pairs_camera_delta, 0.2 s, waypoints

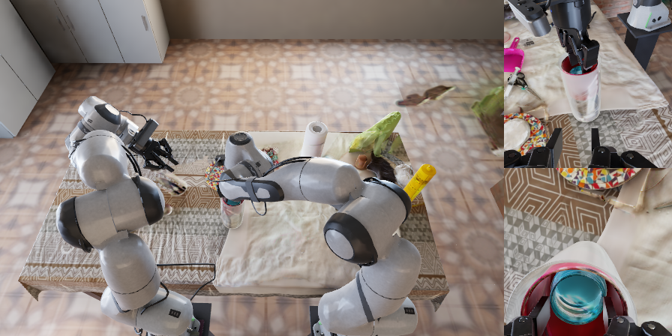R -74 118 1208, -10 60 79, 96 -14 24, 53. L -297 -8 1140, 71 58 40, -34 78 -53, 31. Camera 1253, -2 -57 -82

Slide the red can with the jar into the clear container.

R: position x=+43 y=-8 z=+5 rotation rx=-2.5 ry=-9.4 rz=+5.9 grip=+22 | L: position x=+0 y=+0 z=+0 grip=-1
